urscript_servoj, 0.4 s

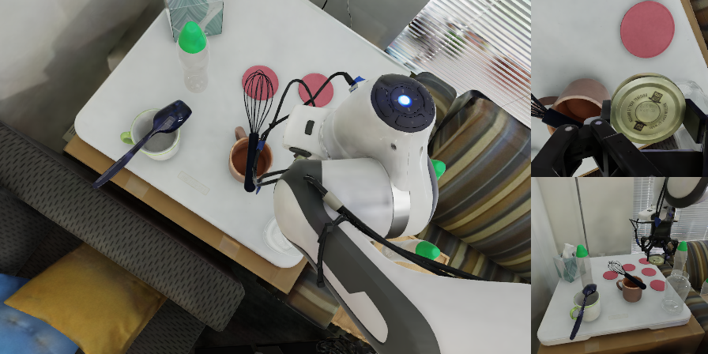R joints -9 25 11 -118 -5 142 -112, 588 32 172, -1 1 -100, -89 -45 0, 66. Camera 456 216 852, 17 -15 -97, -2 -99 14
servoj([-0.1487, 0.4327, 0.1995, -2.0618, -0.0833, 2.4697, -1.9499])
rq_move(64)

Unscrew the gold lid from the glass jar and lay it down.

servoj([-0.1025, 0.6180, 0.1512, -1.8788, -0.1119, 2.4748, -1.8420])
rq_move(179)
